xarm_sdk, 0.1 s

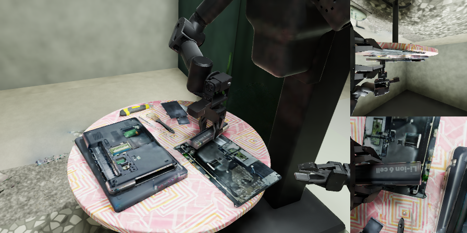R 213 -8 53, 4 -6 -100, 42 -90 7, 55. L 22 273 35, 86 -52 0, 1 0 100, 31. Camera 618 703 636, -29 -79 -54, -94 35 0
right.set_servo_cartesian([212.5, -8.2, 53.1, 176.0, -0.9, 25.0])
right.set_gripper_position(435)
left.set_servo_cartesian([21.9, 273.1, 35.0, 90.3, 0.2, 59.0])
left.set_gripper_position(247)

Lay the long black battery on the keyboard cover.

right.set_servo_cartesian([217.8, 47.3, 53.8, 179.0, -0.3, 17.4])
right.set_gripper_position(336)
left.set_servo_cartesian([21.9, 273.3, 35.0, 90.3, 0.2, 59.0])
left.set_gripper_position(240)
